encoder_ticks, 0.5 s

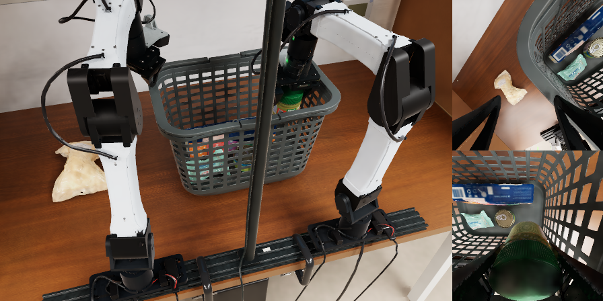R joints 17 85 87 -82 2 15, 273 -172 242, 19 2 -98, 3 -100 -2, 66. L joints -14 107 126 -92 -2 32, 372 173 304, 29 -2 -96, -67 -71 -19, 75. Camera -440 169 791, 71 -18 -68, -25 -97 0
2238,3014,3040,1116,2068,2216,66,1891,3261,3478,1000,2023,2412,75

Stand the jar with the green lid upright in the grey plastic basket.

2254,3118,2797,1377,2060,2233,26,2102,3262,3309,1110,2030,2283,95
